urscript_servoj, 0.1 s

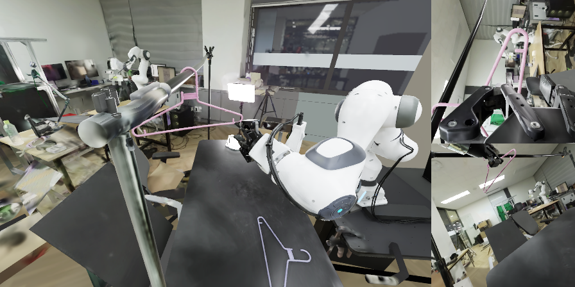R joints 29 40 22 -68 -99 69 15, 681 247 571, 47 -88 2, 0 -2 -100, 42. Camera 722 781 817, 6 -87 -48, -100 -6 0
servoj([0.5061, 0.6913, 0.3915, -1.1853, -1.7355, 1.1988, 0.2540])
rq_move(135)

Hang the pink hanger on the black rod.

servoj([0.5287, 0.6877, 0.4007, -1.1907, -1.7035, 1.1465, 0.2659])
rq_move(134)
